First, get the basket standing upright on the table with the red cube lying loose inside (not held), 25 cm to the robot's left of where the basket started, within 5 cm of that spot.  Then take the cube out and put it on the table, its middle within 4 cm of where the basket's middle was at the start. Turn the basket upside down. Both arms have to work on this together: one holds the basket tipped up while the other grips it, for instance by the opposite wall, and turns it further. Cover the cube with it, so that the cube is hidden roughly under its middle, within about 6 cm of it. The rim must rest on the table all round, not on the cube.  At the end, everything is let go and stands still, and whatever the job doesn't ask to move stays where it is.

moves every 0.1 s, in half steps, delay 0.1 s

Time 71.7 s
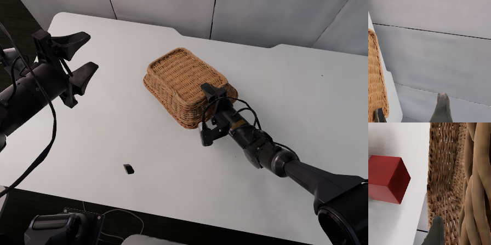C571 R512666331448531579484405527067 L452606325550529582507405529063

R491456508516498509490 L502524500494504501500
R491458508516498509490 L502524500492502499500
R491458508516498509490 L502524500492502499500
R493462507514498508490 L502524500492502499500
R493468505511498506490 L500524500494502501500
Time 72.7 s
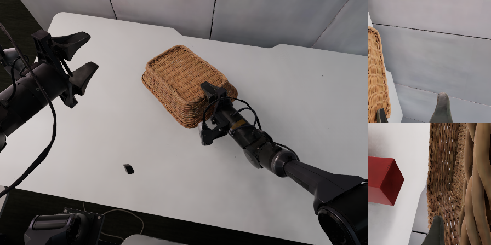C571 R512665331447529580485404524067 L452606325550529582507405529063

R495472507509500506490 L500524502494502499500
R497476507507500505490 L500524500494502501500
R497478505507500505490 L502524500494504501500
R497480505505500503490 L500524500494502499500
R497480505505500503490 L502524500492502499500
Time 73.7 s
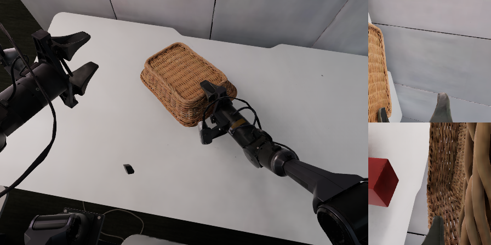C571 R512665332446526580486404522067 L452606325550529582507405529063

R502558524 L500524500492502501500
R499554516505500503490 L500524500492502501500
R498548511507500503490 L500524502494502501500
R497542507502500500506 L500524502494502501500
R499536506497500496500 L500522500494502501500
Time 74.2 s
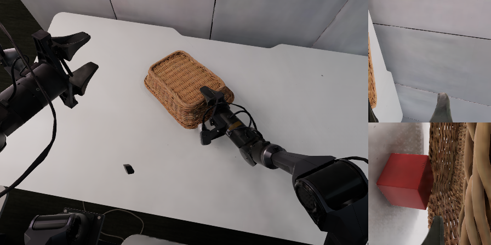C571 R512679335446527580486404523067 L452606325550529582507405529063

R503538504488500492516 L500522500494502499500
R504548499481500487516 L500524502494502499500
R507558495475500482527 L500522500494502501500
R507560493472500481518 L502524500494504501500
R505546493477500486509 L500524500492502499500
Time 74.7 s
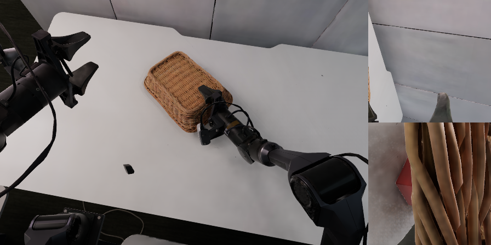C571 R512685336447535578481406529094 L452606325550529582507405529063

R505542493480500487500 L502524500492502501500
R503538493482500489500 L502524500492502499500
R503538493482500489500 L500524500494502499500
R503536491482500489500 L500524500494502501500
R503534491484500491500 L500524500494502501500
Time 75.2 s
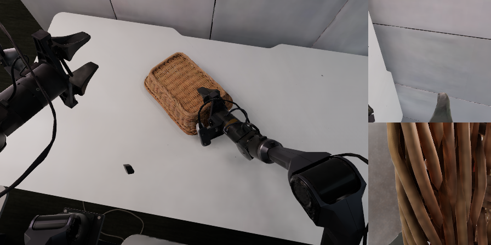C571 R513691335451547573474412539099 L452606325550529582507405529063

R503534491484500491500 L502524500494502501500
R503534491484500491500 L500524500492502501500
R505534491484500491500 L500524502492502501500
R505530491489500494500 L500524500494502499500
R503524491491500495500 L500522500494502499500
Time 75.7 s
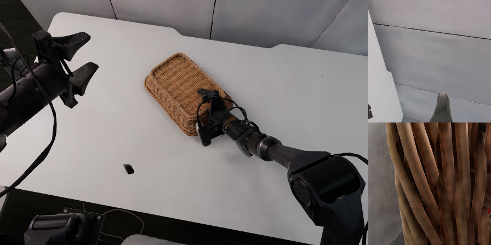C571 R514694335453553570471415544099 L452607325550529582508405529063

R503520493493500495500 L500522502494502501500
R503518493493500495500 L502524500492504501500
R503520493493500495500 L500524500492502499500
R503520491493500497500 L502524500494502499500
R503520491493500497500 L502524500494504499500
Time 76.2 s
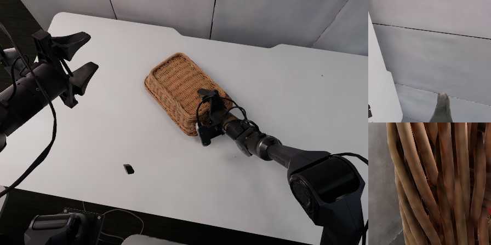C571 R514694335453554570471416545099 L452606325550529582507405529063

R503520491493500497500 L500524500492502501500
R503520491493500495500 L502524500492502501500
R503518491493500495500 L502524500492502499500
R503520491493500495500 L500522500494502501500
R503520491493500495500 L500522500494502501500
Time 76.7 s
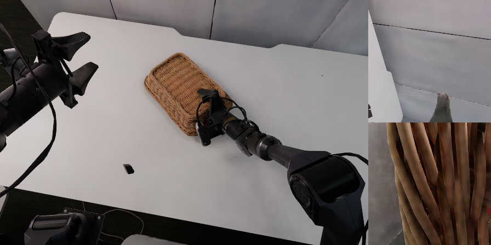C571 R514694335453554570471416545099 L452607325550529582507405529063

R503520491493500495500 L502522502494504501500
R503520491493500495500 L500522500494502501500
R503520491493500495500 L502522500494502501500
R503518491495500497500 L502522500494502499500
R503518491 L500522500494502499500
R503516491 L500522502494502499500
R503514491 L500522502494502499500
R503514491 L502522500494504501500
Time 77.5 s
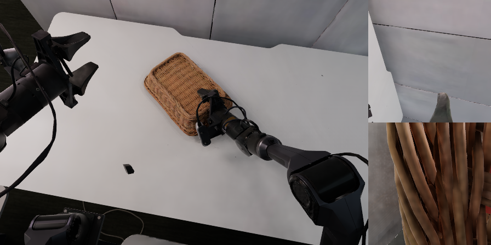C571 R514694335453554570470416546100 L452606325550529582507405529063

R503514491 L502524500492504501500
R503514491 L502524500492504501500
R503514491 L502524500492502499500
R503516491 L502524500492502499500
R503514491 L502524500494502499500
R512514478 L500522502494502501500
R522514466 L500524502494502501500
R532512452 L500524500494502501500
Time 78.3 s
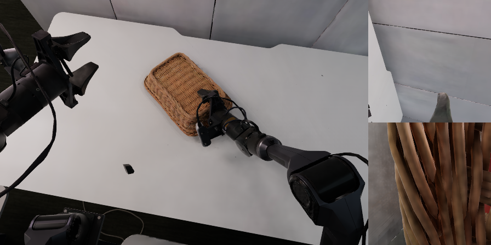C571 R514695333453555569470416546100 L452606325550529582507405529063

R539508446 L500524502494502501500
R542498448 L500522502494502501500
R544498448 L500524500492502501500
R548490441 L500524500492502499500
R553480434500500498500 L500522502494502499500
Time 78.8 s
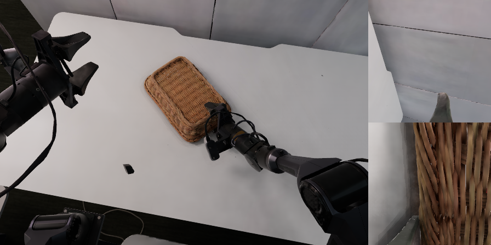C571 R521696322453557568469418548100 L452607325550529582507405529063

R545478445 L500522502494502501500
R535442457499500496500 L502522500494502501500
R527406467497500496500 L500522502494502499500
R523402472495500495500 L500522502494502499500
R523420472493500495500 L500522502494502501500
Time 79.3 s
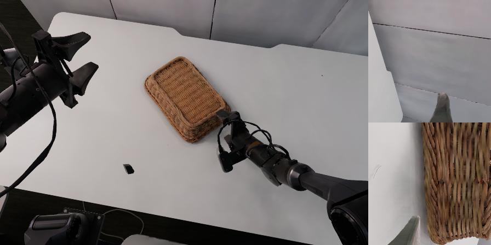C571 R528683313455559567468419549100 L452606325550529582507405529063

R517458479493500495500 L500524500492502501500
R512482488 L500524500492502501500
R507496493 L500524502492502501500
R506494497 L500522502494502499500
R504492499 L500522502494502499500
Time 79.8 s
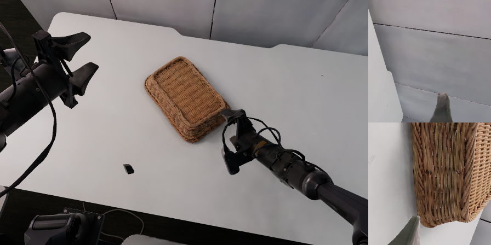C571 R530679311456562564465422552100 L452607324550529582507405529063

R504494499 L500522502494502501500
R504494499 L500522500494502501500
R504494499 L500522502494502501500
R504494499 L500522502494502501500
R504494499 L500522502494502501500
R504494499 L500522502494502501500
R504496499 L500522502494502501500
R504498499 L500522500494502499500
L502518500494502499500
L502512500
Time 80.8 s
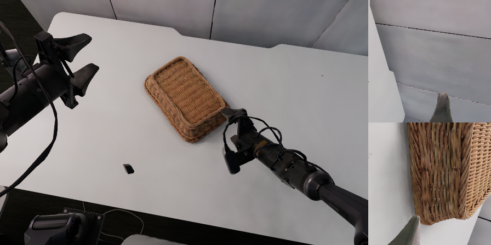C571 R531678311456562565466421551100 L452608325550530581508405530063

L502508500
L502506500
L502506500
L502506500
L502506500
L502506500
L502506500
L502504500
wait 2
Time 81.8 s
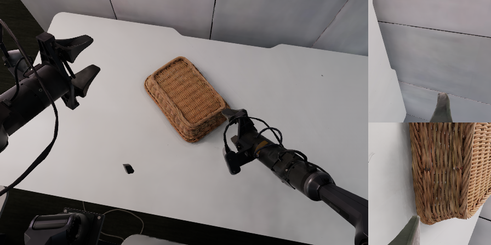C571 R531678311456562565466422552100 L452609325551531580508405531063

hold
hold
hold
hold
hold
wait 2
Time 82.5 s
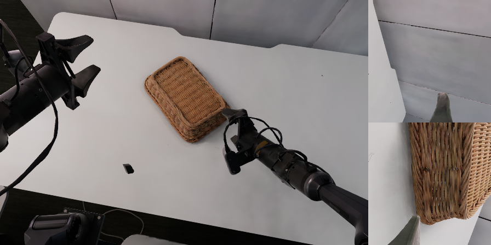C571 R531678311456562565466421552100 L452609325551531580508405532063

hold
hold
hold
hold
hold
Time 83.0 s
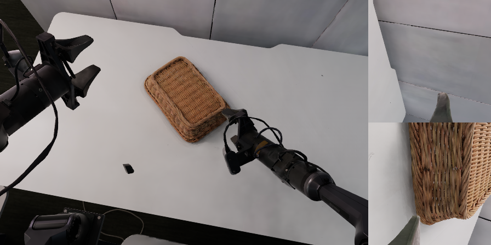C571 R531678311456562565466421552100 L452609325551531580508405532063

done
